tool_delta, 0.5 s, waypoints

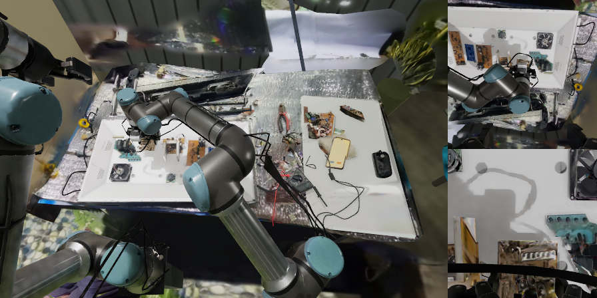R -359 948 625, -2 100 1, -100 -2 3, 69. L -371 409 448, 0 87 49, -100 2 -4, 88. Camera 1002, 0 85 53, 100 0 0

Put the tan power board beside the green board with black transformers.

R502499534500501500460 L501500500
